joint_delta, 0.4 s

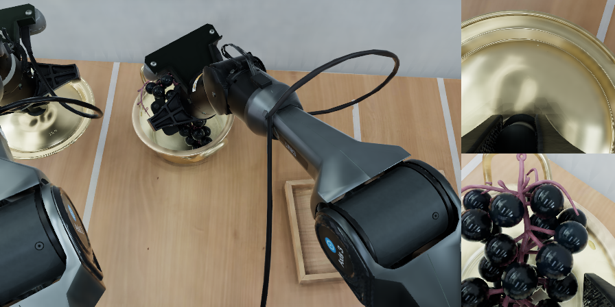R joints 34 116 -83 9 29 -11, 409 151 83, 40 39 -83, 65 -76 -4, 84. L joints 30 100 -81 -4 57 12, 351 360 148, 30 11 -95, 36 -93 1, 22. Camera -1 47 707, 46 4 -89, 8 -100 0

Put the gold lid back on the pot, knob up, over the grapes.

R459332609565519403501 L500500500500500500490
